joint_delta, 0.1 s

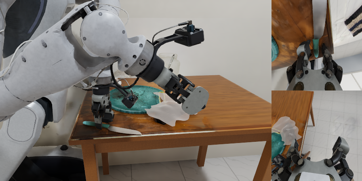R joints -88 -68 111 -123 -57 -11 69, 450 -356 192, 80 12 -59, 15 -99 0, 121. L joints -3 -115 34 -73 -76 49 -14, 221 -178 15, -3 -10 -99, -33 -94 10, 35. Camera 282 -727 364, 10 92 -38, 99 -11 0

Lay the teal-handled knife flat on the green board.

L499499502500504497495474
